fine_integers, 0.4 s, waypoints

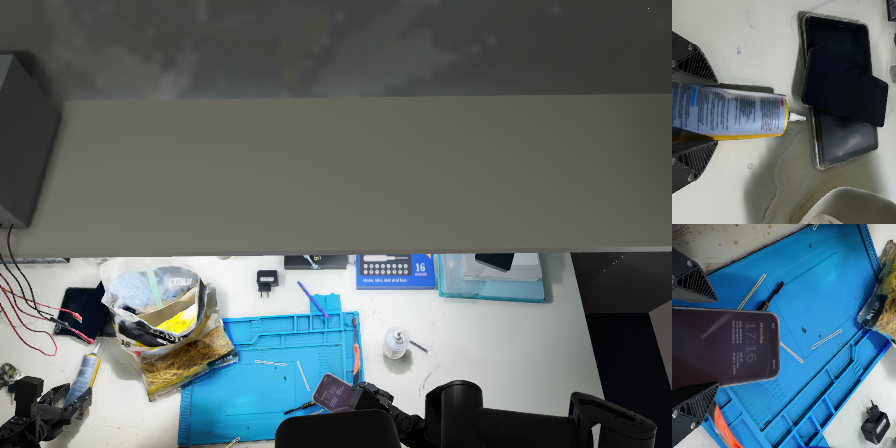R 227 -29 62, 32 55 -77, 87 -49 0, 75. L 266 619 18, 61 -10 -78, -17 -99 0, 52. Camera 60 -8 1296, 45 0 -89, -1 -100 -1
22692,-2867,6238,-23084,-13466,-8348,7450,26577,61928,1794,29098,-2500,10111,5200

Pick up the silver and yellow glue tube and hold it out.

23303,3305,6164,-21278,-15394,-7739,5760,26419,61497,2339,29018,-2568,10058,3508
